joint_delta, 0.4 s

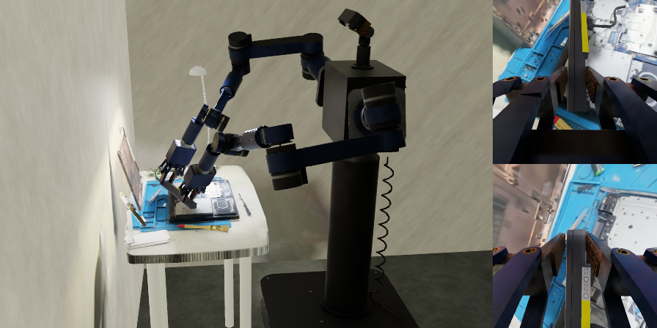R joints -7 74 -71 -120 -77 -32, 604 -222 65, 43 -26 -86, -87 -36 -33, 27. L joints 9 69 -82 -71 31 -16, 526 -29 77, 30 -55 -78, -92 -38 -9, 24. Camera 516 1773 853, -10 -93 -34, -99 11 0

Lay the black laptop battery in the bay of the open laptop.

R498521539516462571473 L469558668174506898476
